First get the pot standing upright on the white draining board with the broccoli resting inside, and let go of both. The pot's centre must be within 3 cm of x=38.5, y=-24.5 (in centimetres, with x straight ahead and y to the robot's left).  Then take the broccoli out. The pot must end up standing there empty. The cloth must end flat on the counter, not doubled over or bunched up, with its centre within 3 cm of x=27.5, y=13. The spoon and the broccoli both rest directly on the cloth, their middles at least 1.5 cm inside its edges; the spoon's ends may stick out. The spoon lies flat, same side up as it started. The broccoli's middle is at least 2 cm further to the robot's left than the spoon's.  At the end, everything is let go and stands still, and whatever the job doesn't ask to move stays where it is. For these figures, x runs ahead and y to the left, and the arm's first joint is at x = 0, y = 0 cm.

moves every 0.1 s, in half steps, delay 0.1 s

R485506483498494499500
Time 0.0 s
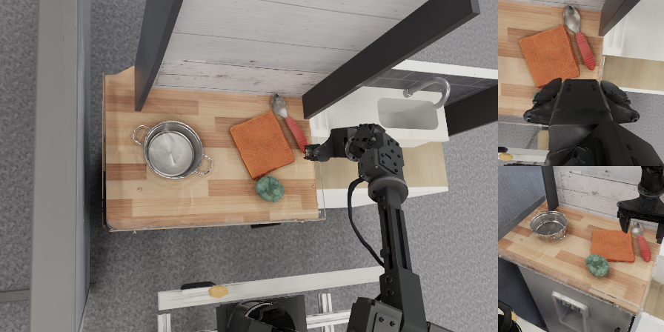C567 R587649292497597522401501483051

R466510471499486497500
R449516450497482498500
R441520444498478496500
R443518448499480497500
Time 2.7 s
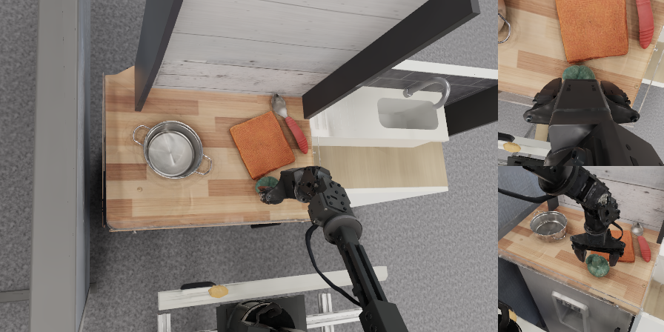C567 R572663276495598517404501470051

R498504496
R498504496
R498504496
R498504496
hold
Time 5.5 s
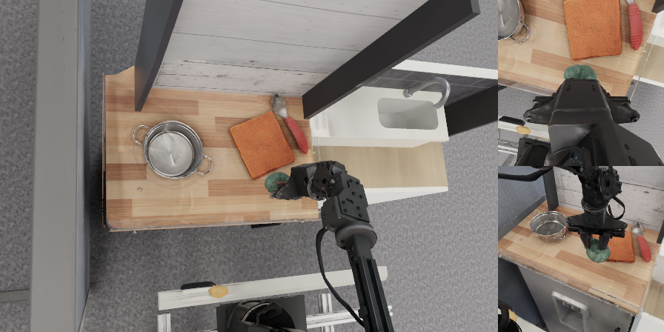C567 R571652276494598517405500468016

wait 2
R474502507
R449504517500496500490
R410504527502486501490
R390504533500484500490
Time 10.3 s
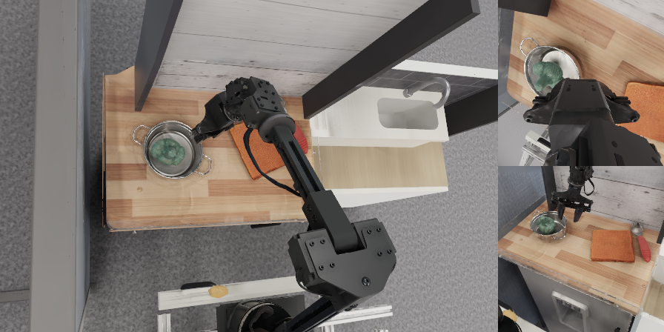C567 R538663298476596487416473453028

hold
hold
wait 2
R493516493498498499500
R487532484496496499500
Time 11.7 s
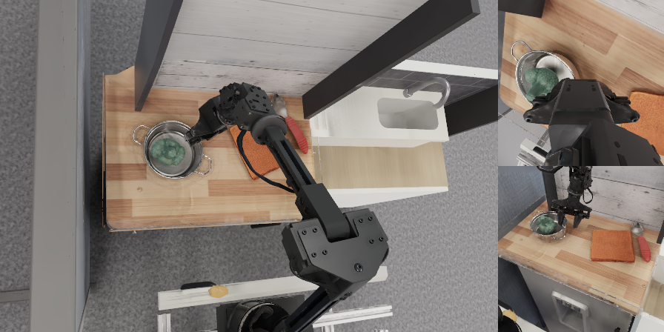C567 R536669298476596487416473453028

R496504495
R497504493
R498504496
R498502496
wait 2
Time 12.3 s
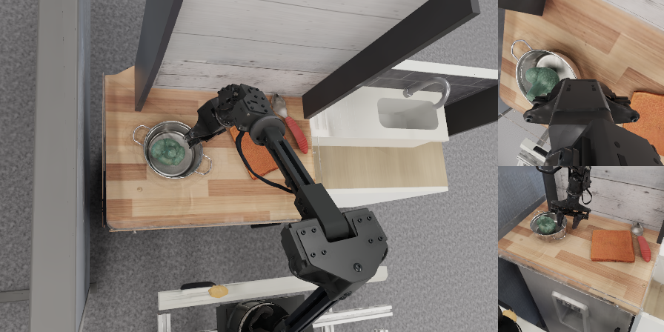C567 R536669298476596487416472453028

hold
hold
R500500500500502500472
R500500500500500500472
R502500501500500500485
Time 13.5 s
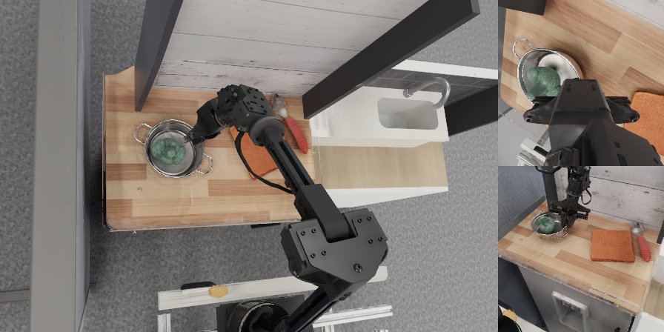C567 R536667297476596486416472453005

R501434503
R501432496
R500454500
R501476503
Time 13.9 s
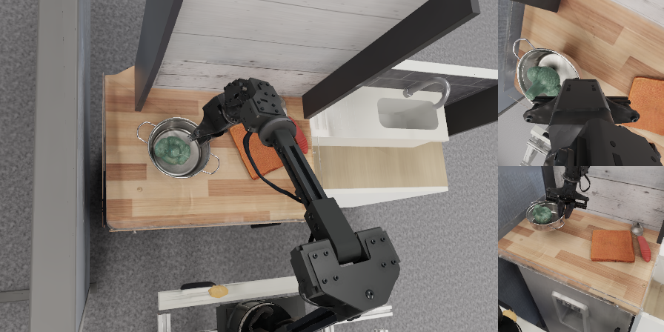C567 R536658296476596486417472452005

R502490501
R502492501
R500492500
R500492500
R500494500
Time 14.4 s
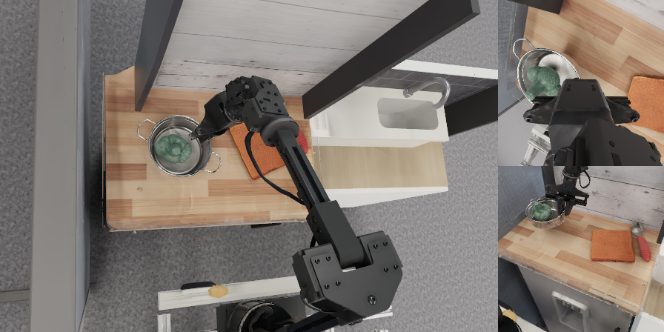C567 R536657296476596486416472453005

R499494502
R500498500
hold
hold
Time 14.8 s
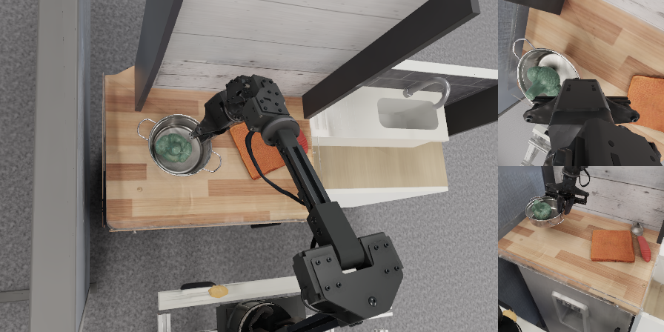C567 R536657296476596486416472453005

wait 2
R527504496500506500496
R552506493500512500496
R579504492501520498496
R602502490500528500496
R614500491503530499496
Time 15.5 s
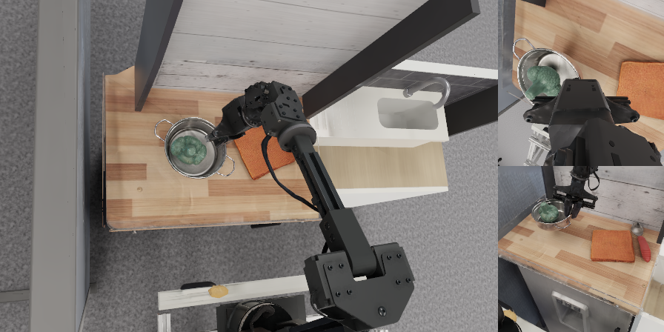C567 R547656294475596488411472463005

R615500489503530499496
R616502487503530499496
R615502485500532500496
R618504488500532500496
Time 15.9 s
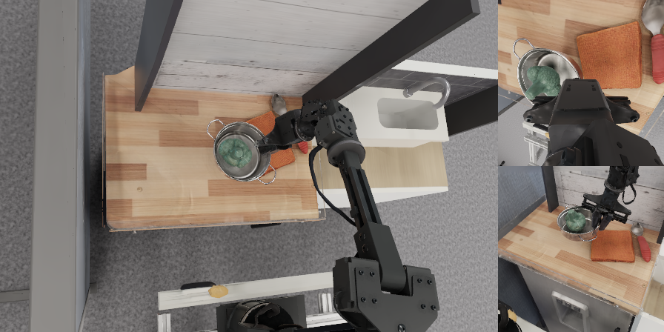C567 R566656292473596493406473479005

R618504491500530500496
R619506487499530502496
R617504486499530502496
R616506483499530502496
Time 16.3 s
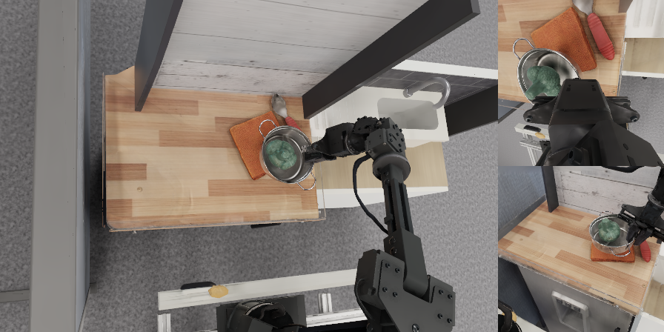C567 R590655290473596500404473501005

R616504483500530500496
R612506485500530500496
R609506487499532502496
R593510504499522502496
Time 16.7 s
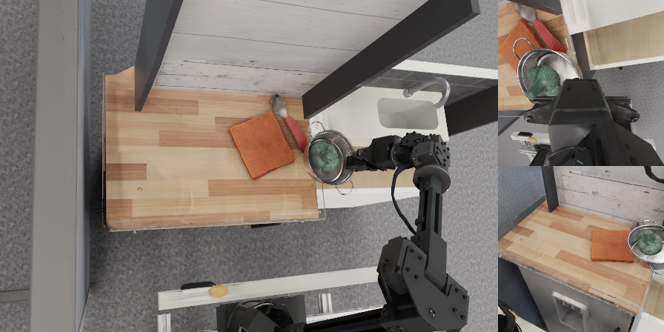C567 R608655288474596505405473517005

R580512517499512502496
R556518542
R540522562
R523526577
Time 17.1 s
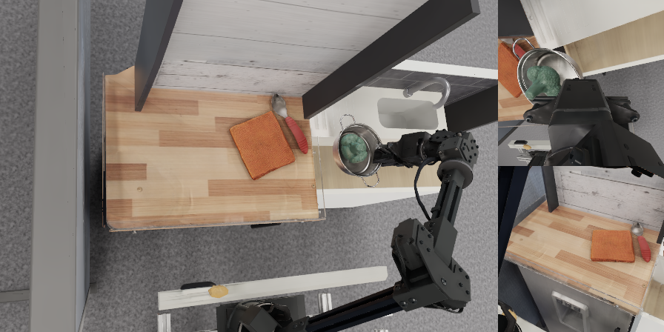C567 R623655294474596508407473524005

R511530586499500504496
R500536577
R501540565
R501546539501498503496
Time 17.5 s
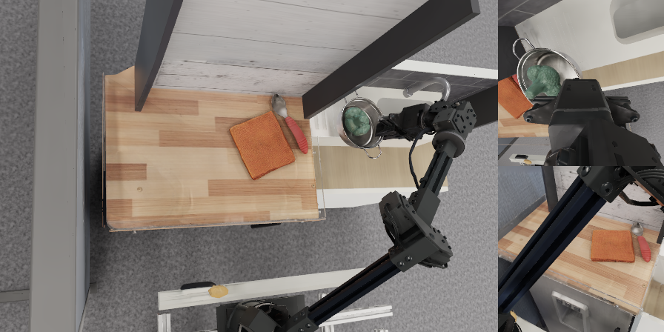C567 R627659309475596507407474525005

R502552523502500501496
R500548507
R498542503502498501496
R496528499
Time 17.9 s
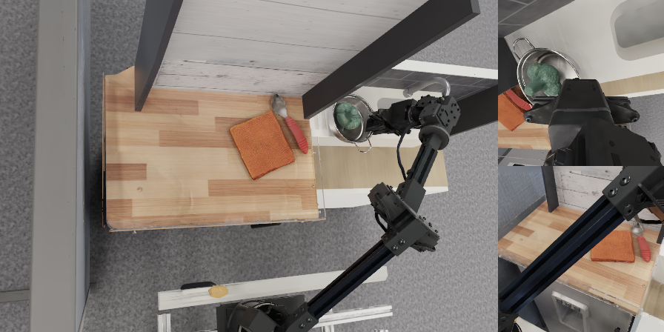C567 R627667312474596506407473525005

R499516502
R499510502
R499508502
R499508502
R501508503
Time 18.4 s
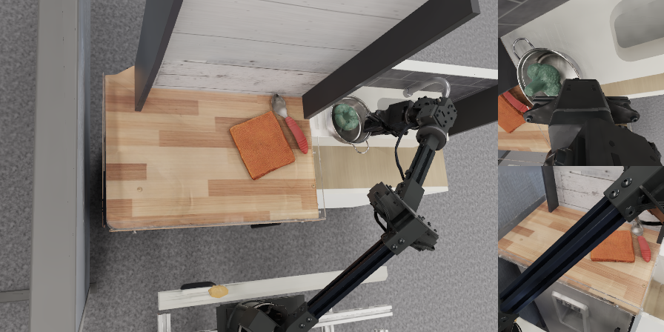C567 R627668312474596506407473526005

R499508502
hold
hold
hold
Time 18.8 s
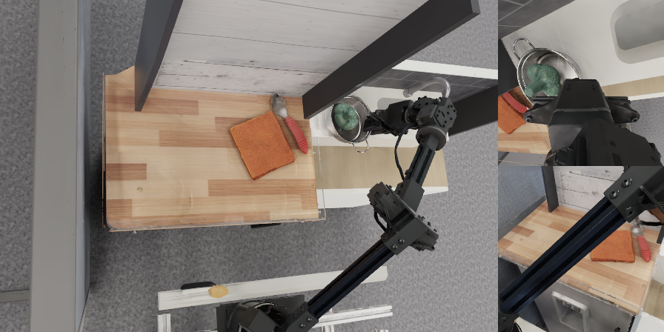C567 R627669313474596507407473525005

hold
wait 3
R500498500500500500525
R500498500500500500524
R498500499500500500518
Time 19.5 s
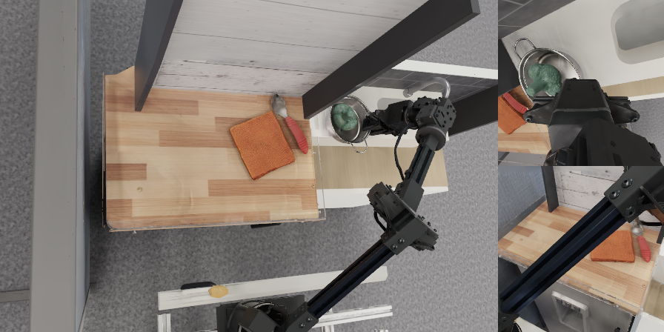C567 R627669313473596507407473525025

hold
hold
hold
hold
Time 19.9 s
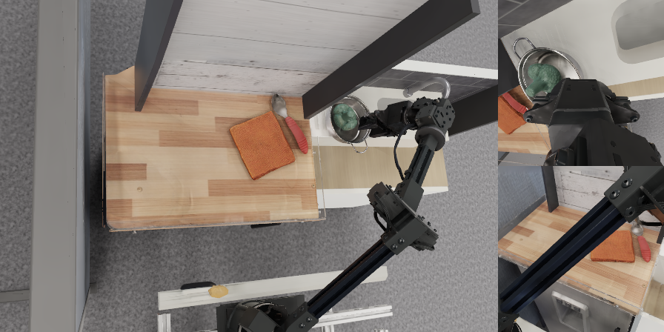C567 R627669312473596507407472525028

R515468495499502497500
R527436491501504496500
R504438483499498494500
R478448479499492490500
R439464462497490486500
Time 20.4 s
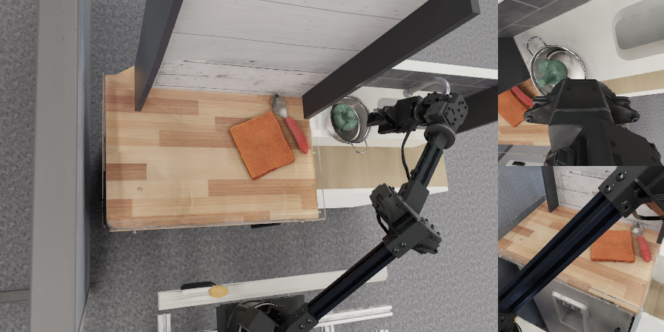C567 R626661311475596507406474523028

R409480453498488484500
R380492460497486486500
R374498470498486484500
R375506476497486483500
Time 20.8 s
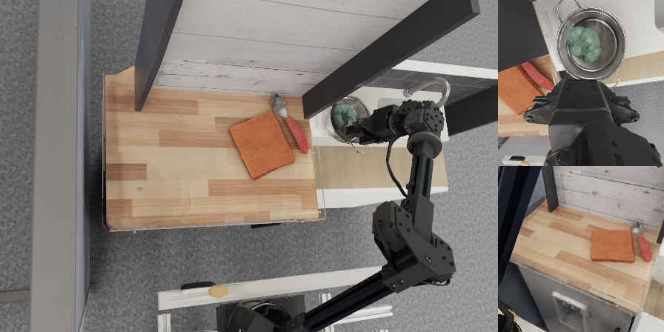C567 R609660303484599505403483517028

R373512479497486483500
R374514484499486483500
R375516487498484484500
R388516489499486487500
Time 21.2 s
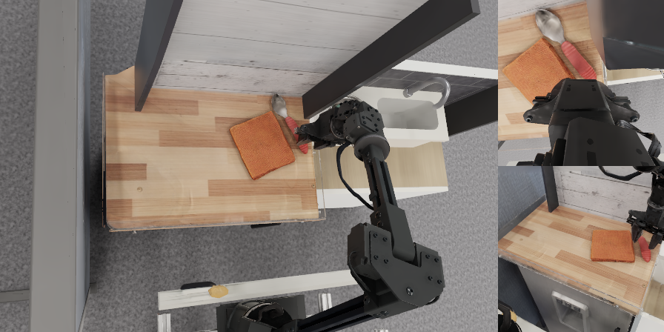C567 R582664299496600501400496508028

R401514490499490490500
R429510492499494494500
R447506494
R473502497
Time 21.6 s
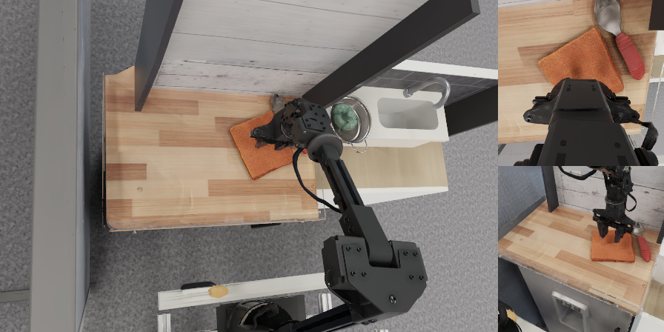C567 R568666298500600500400500504028

R493500500
R502498501
hold
hold
hold
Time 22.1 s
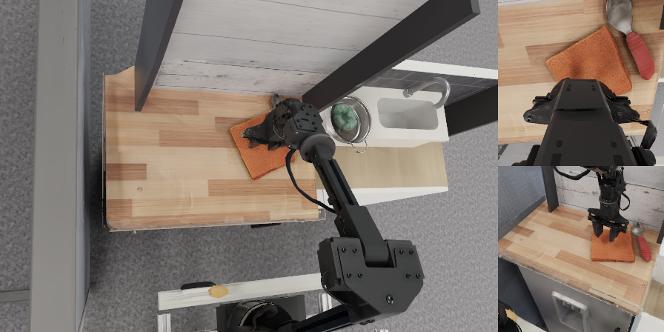C567 R566667298500600500400500503028

hold
hold
hold
hold
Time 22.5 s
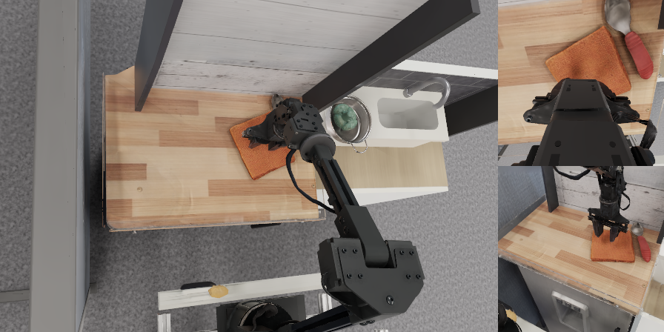C567 R566667298500600500400500504028

R501524498500498500500
R501548498497496501500
R501546496
R499536494
R483518489
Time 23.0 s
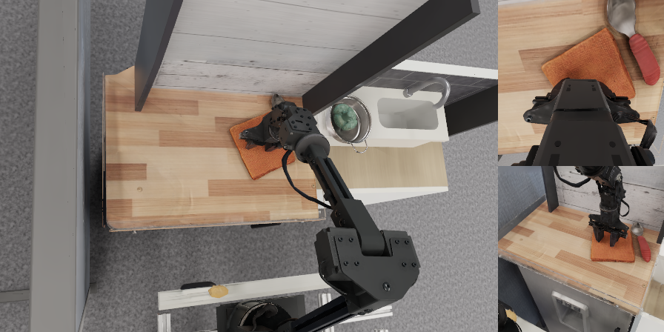C567 R566672299501600501400501504028

R469508485499502502500
R449508476
R430510468
R419508464496496499500
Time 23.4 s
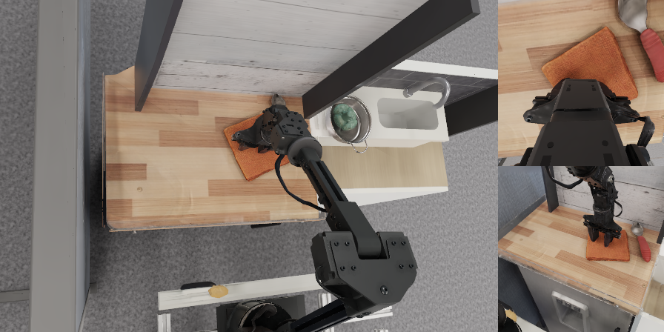C567 R561672297501600503400501505028

R414508460496496499500
R409510457494494501500
R406510458494494501500
R407510456496496499500
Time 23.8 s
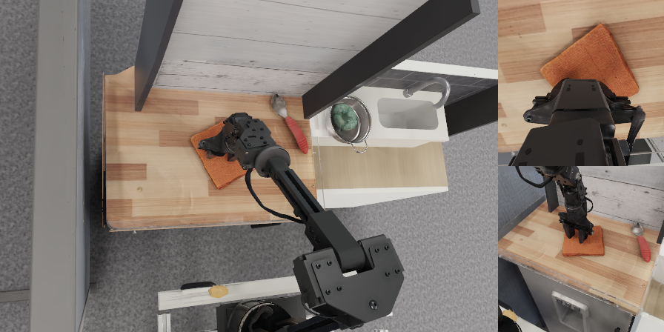C567 R545672292501600503400501505028

R409508457497494501500
R418510458496494499500
R426510459494496498500
R442510464494496498500
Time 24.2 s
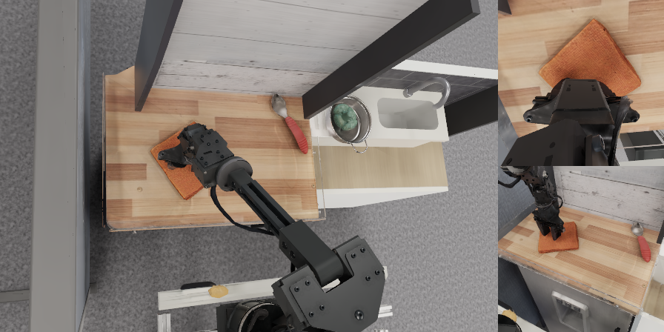C567 R529672286500600503400500505028

R451508473494496498500
R472508481494498498500
R487510487494498498500
R497508491494500498500
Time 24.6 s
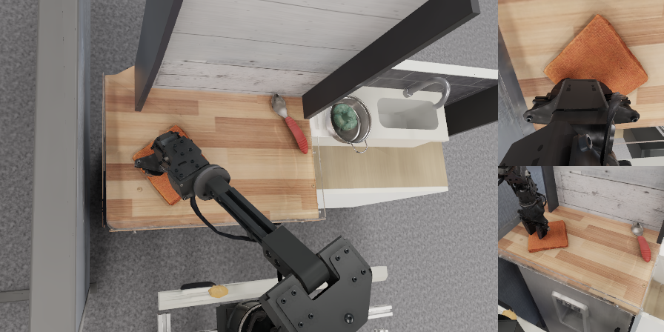C567 R522672283500600504400500503028

R498508492494500498500
R498508492494500498500
R498508492
R500508493
R499506494
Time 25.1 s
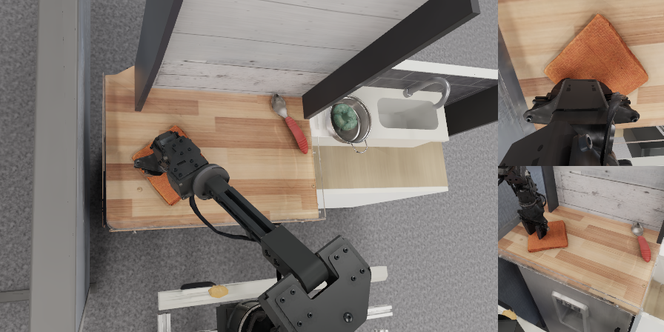C567 R521672283500600503400500503028

R501506496
R501504496
R499504497
R499504497
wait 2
R501472506502500501510
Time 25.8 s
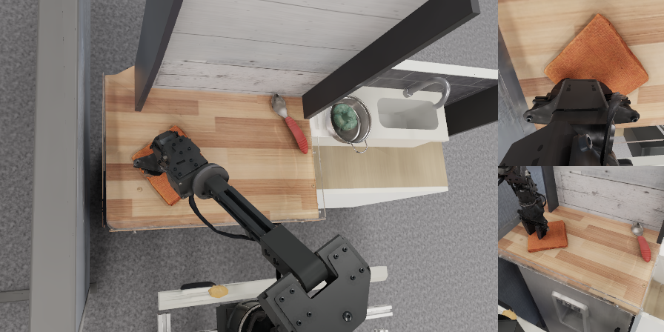C567 R521672283500600502400500504028

R500442514505498503510
R530444520504490501506
R557452526506484502500
R590464545508478503500
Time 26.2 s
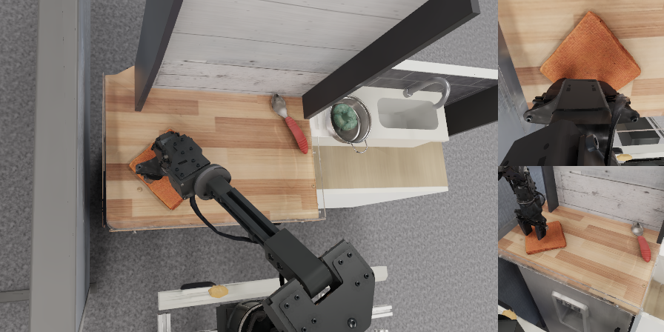C567 R525668281502600497400502495038

R616474559511476502500
R634484562507478500500
R637486561504476501500
R638486559504476501500
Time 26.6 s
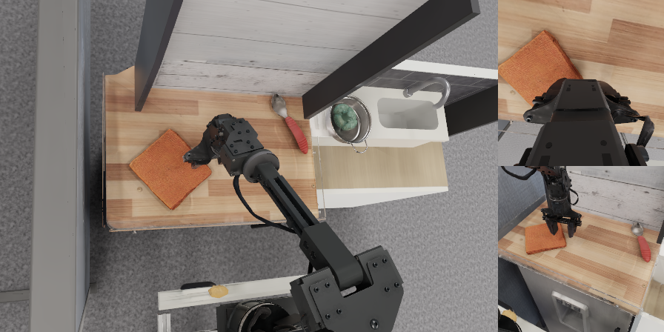C567 R543667289501600498403500474038

R638486559507478500500
R639488555507478497500
R638488552507476497500
R625486546507486497500
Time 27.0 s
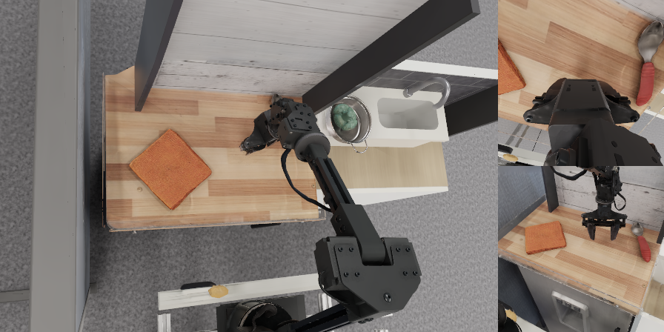C567 R569668299499600498413499451038

R612486540505500496500
R587484531505502496500
R568486523505502496500
R543482514505502496500
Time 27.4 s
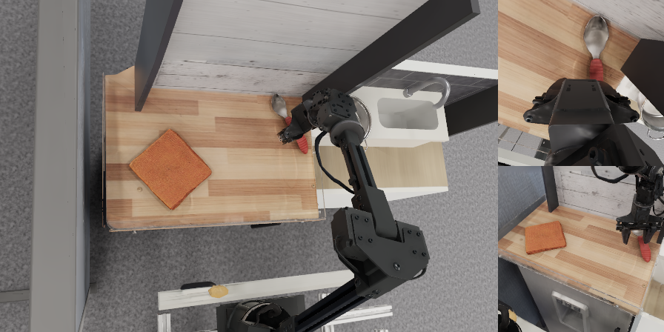C567 R583668305499600498413498450038

R528482509505502496500
R517482507507500497500
R517480507507500497500
R517480507506500494500
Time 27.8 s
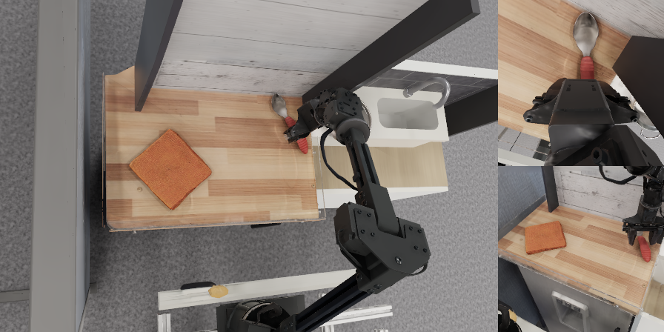C567 R585668305499600498413498450038

R517480507506500494500
R513484506
R509490504
R504494501
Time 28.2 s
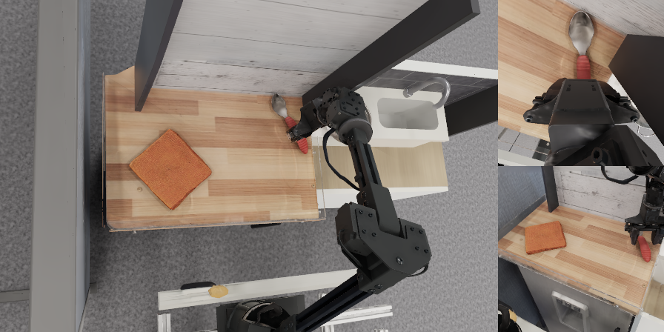C567 R587668306500600499413499451038

R502494501
R502496501
hold
hold
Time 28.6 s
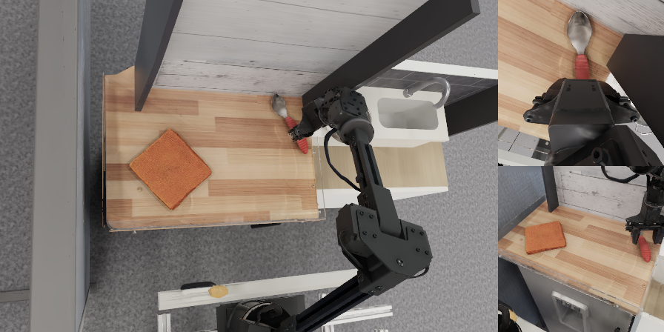C567 R587667306500600499413500451038

R498516499
R499532494500504500500
R499536494
R499534494
R498530496
R498524496
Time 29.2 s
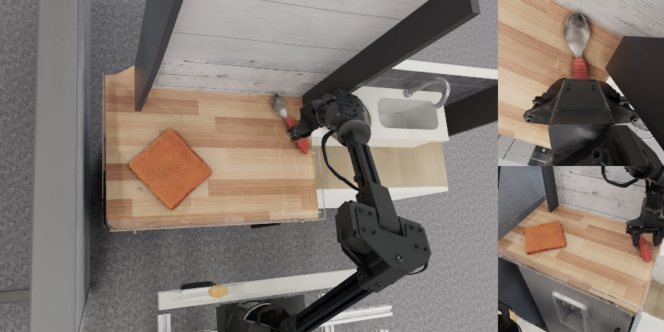C567 R588670306501600502413502451038

R499516497
R498512496
R498510496
R499508497
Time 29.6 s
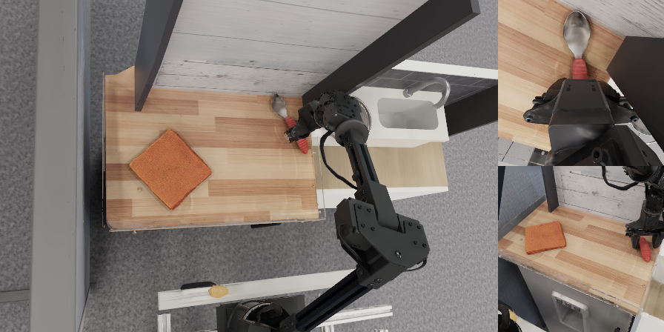C567 R588671306501600501413501451038

R499508497
R497508498
R498508496
R498504499
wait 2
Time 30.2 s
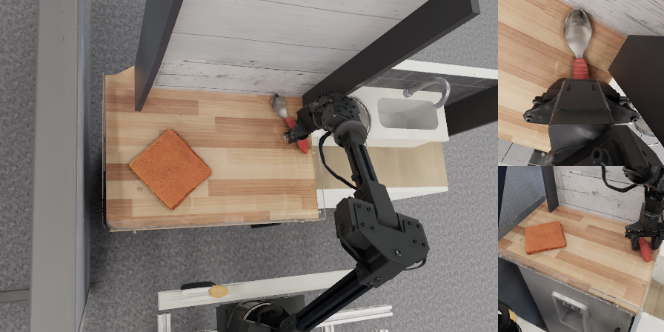C567 R588672306501600501413501451038

hold
R500502500500500500462
R500502500500500500462
R500500500500500500476
R500500500500500500479
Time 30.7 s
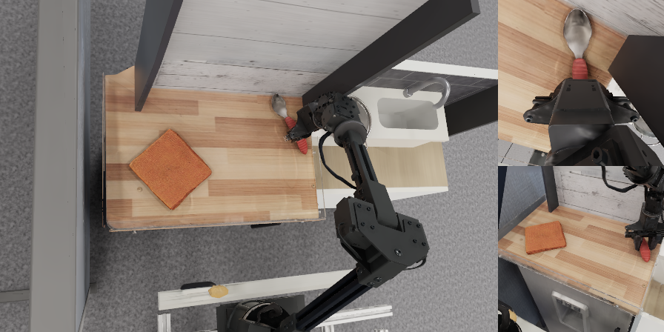C567 R588672306501600501413501451022

R500500500500500500479
R500500500500500500479
R501480503502498501490
R503460507503496499490
R504444501
R503436495
R503452499
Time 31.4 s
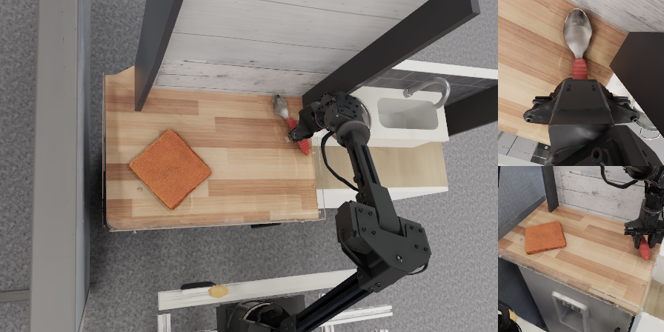C567 R587667305500600499413500451022

R503476502
R502488501
R503490499
R502490501
R502492501
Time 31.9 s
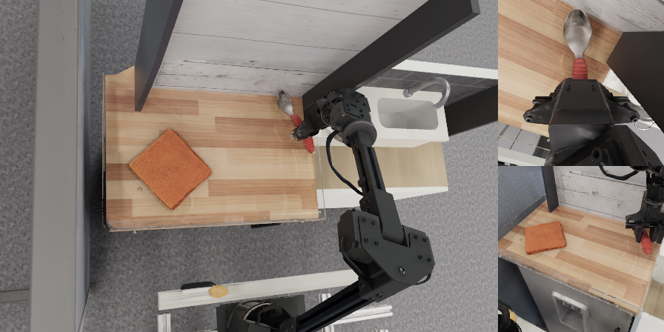C567 R587665305500600500413500451022

R503492502
R502494501
hold
hold
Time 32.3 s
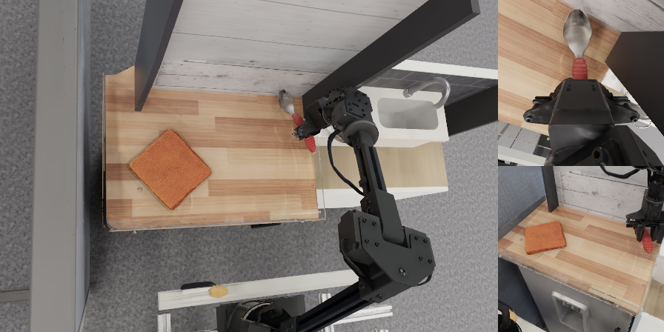C567 R588664305500600501413501451022

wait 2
R471504486500504500490
R439508472500510500490
R406506458500514500490
R382506454502512501490
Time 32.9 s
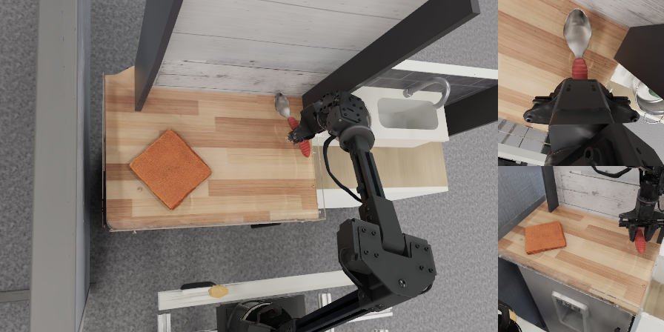C567 R579664300500600500409500458022

R374502451502512501490
R374500451502512501490
R375502449502512501490
R374504448502512501490
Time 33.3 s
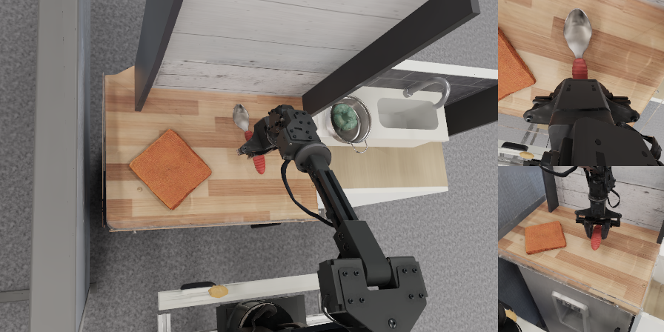C567 R559664292501600499405500467022

R384506451502508501490
R392508453503502502490
R419520464502500501490
R442532472
